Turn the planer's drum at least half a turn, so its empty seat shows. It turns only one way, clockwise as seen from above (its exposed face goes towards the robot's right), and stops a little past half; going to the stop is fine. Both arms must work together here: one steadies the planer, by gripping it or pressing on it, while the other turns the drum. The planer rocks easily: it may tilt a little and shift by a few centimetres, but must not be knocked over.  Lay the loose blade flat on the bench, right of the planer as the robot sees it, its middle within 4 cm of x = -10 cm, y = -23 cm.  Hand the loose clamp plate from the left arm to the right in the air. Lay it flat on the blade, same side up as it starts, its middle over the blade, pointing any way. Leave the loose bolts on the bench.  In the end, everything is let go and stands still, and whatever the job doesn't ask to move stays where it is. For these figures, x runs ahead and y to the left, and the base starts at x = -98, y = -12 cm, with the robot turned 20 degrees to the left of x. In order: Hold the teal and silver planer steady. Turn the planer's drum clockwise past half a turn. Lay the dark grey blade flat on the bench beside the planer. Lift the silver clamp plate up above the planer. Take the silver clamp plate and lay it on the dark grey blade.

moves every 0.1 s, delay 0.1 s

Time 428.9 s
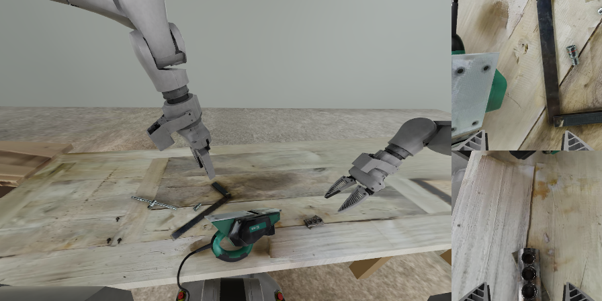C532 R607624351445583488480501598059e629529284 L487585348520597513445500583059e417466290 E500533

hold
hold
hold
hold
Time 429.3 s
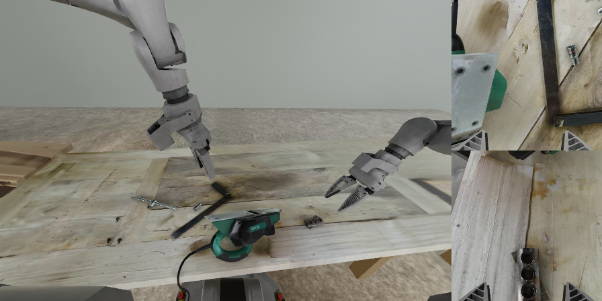C532 R607624351445583489481501598059e629529284 L487585348520597513445500583059e417466290 E500533

hold
hold
hold
hold
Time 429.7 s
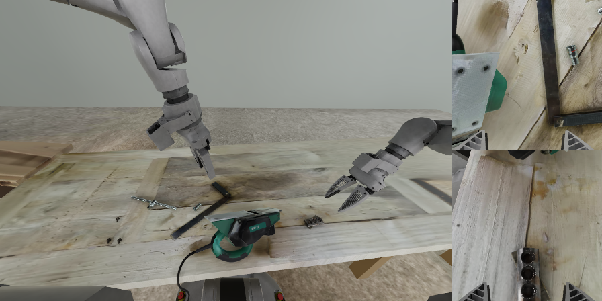C532 R607624351445583489481501598059e629529284 L487585348520597513445500583059e417466290 E500533

done
